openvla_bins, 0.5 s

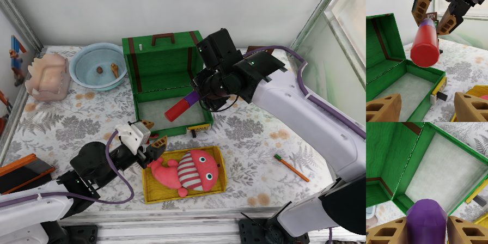R 50 -85 605, -27 0 96, 58 80 17, 33. L -71 27 574, 70 -54 46, 70 65 -30, 49. Camera 702, 6 -48 -88

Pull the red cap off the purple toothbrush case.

128 128 128 128 128 128 0 128 128 128 129 129 127 137
